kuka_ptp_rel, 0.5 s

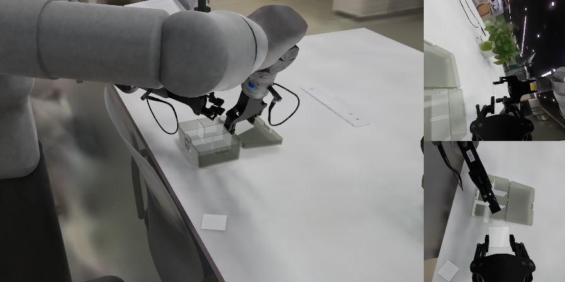R joints 87 33 -103 -79 39 16 49, 484 -45 139, 6 52 -85, 97 17 17, 46. L joints -56 54 98 -99 -135 -7 -23, 459 29 150, 57 -81 -11, -20 -26 94, 20. Camera 82 -830 613, 34 79 -51, 92 -39 0

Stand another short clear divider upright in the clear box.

R: PTP_REL {A1 -0.88, A2 3.05, A3 1.69, A4 -5.15, A5 1.97, A6 3.50, A7 -5.31}
R: GRIP(44.7)
L: PTP_REL {A1 2.36, A2 0.08, A3 -2.61, A4 -0.07, A5 0.61, A6 0.42, A7 0.39}
L: GRIP(20.6)
